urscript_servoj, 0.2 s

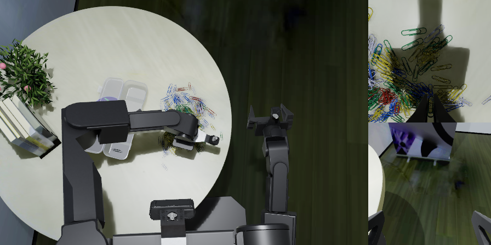R joints 5 15 -9 -103 -16 7 34, 439 -314 94, 92 2 -39, 2 -100 1, 99. L joints 71 -9 -105 86 63 -24 -70, 351 -39 59, -1 1 -100, -95 31 1, 6. Camera 66 -24 1409, 25 -1 -97, -4 -100 0
servoj([0.0814, 0.2608, -0.1650, -1.8045, -0.2880, 0.1161, 0.5870]) # right
rq_move(1) # right
servoj([1.2308, -0.1493, -1.8312, 1.4960, 1.1010, -0.4206, -1.2293]) # left
rq_move(239) # left

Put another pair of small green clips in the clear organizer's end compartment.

rq_move(2) # right
servoj([1.2592, -0.2579, -1.8224, 1.6143, 1.1039, -0.4163, -1.2346]) # left
rq_move(249) # left
